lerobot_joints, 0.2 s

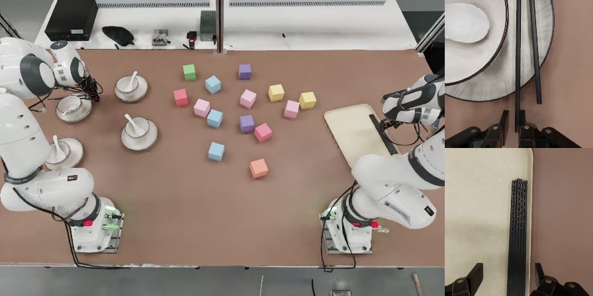R joints -54 10 18 -145 -20 159 -32, 395 -803 77, 3 -11 -99, 26 -96 11, 66. L joints 11 32 1 -112 -1 146 -81, 604 657 35, 0 -1 -100, 100 5 0, 13. Camera -242 -7 1119, 45 0 -89, 0 -100 0
{"right_j1.pos": -54.3, "right_j2.pos": 10.1, "right_j3.pos": 18.1, "right_j4.pos": -145.0, "right_j5.pos": -20.2, "right_j6.pos": 158.8, "right_j7.pos": -32.3, "right_grip.pos": 76, "left_j1.pos": 10.9, "left_j2.pos": 32.0, "left_j3.pos": 0.6, "left_j4.pos": -112.2, "left_j5.pos": -1.0, "left_j6.pos": 145.6, "left_j7.pos": -80.7, "left_grip.pos": 16}

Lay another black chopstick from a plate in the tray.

{"right_j1.pos": -54.3, "right_j2.pos": 10.0, "right_j3.pos": 18.0, "right_j4.pos": -145.1, "right_j5.pos": -20.3, "right_j6.pos": 158.8, "right_j7.pos": -32.1, "right_grip.pos": 77, "left_j1.pos": 10.9, "left_j2.pos": 32.5, "left_j3.pos": 0.7, "left_j4.pos": -111.7, "left_j5.pos": -0.8, "left_j6.pos": 145.5, "left_j7.pos": -81.0, "left_grip.pos": 16}
